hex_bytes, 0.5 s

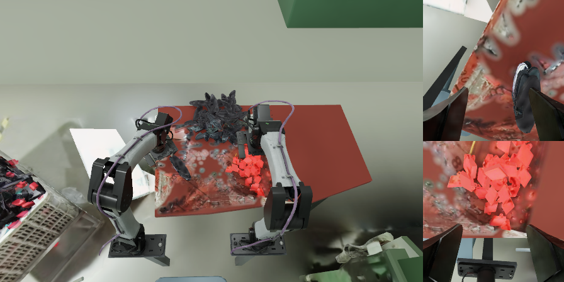R 175 808 450, -4 94 33, 99 0 12, 84. L -205 885 472, -20 94 26, 80 1 60, 79. Camera 969, 1 84 54, 100 -1 0

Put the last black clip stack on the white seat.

7F58067F68008008000896AB94E76A80E8227E7163
